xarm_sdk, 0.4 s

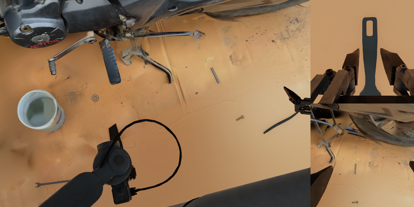R 293 -339 377, 78 20 -59, 23 -97 -1, 101. L 176 162 12, -9 0 -100, 0 100 0, 30. Camera 122 70 1226, 22 -5 -97, -24 -97 0
right.set_servo_cartesian([292.5, -338.8, 377.4, -178.7, -53.6, 12.5])
right.set_gripper_position(850)
left.set_servo_cartesian([176.1, 161.6, 12.1, -180.0, -5.2, 180.0])
left.set_gripper_position(255)

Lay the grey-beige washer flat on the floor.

left.set_servo_cartesian([186.6, 162.9, 38.5, -180.0, -4.6, 179.5])
left.set_gripper_position(292)
